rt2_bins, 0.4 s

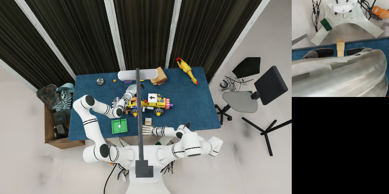R 191 -19 66, -1 0 -100, 12 99 -1, 25, tips -6 91 122, -20 113 148, -18 82 83, -33 77 73, -53 77 67. L 447 -5 220, -5 -69 -72, 99 -12 5, 84, tips -2 68 154, 10 146 162, 19 77 104, 39 77 99, 54 76 80. Camera -154 7 1356, 45 -3 -89, -6 -100 0

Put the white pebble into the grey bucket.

0 128 128 128 128 128 128 173 128 128 128 128 128 128 128 128 128 128 128 128 128 128 128 126 138 132 129 128 129 54 128 128 128 128 128 128 128 128 128 128 128 128 128 128 128
